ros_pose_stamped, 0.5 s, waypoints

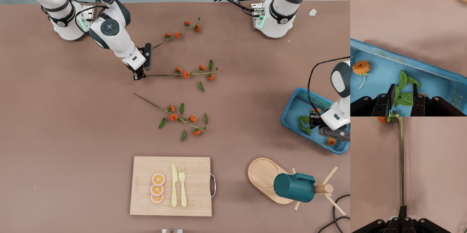R 275 -143 17, 1 20 -98, 100 -2 0, 1. L 563 601 90, 0 -1 -100, -24 -97 1, 32. Camera 862 41 1059, -34 -2 -94, 0 100 -2
right_pose: {position: {x: 0.2747, y: -0.1432, z: 0.0172}, orientation: {x: -0.709, y: -0.698, z: -0.071, w: 0.068}}
right_gripper: {position: 0.0013}
left_pose: {position: {x: 0.5626, y: 0.6014, z: 0.0897}, orientation: {x: 0.993, y: -0.121, z: 0.002, w: 0.004}}
left_gripper: {position: 0.0318}

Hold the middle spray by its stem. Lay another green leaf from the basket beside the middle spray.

right_pose: {position: {x: 0.2749, y: -0.1430, z: 0.0174}, orientation: {x: -0.709, y: -0.698, z: -0.071, w: 0.068}}
right_gripper: {position: 0.0000}
left_pose: {position: {x: 0.5780, y: 0.6044, z: 0.0251}, orientation: {x: 0.993, y: -0.115, z: 0.000, w: 0.001}}
left_gripper: {position: 0.0323}
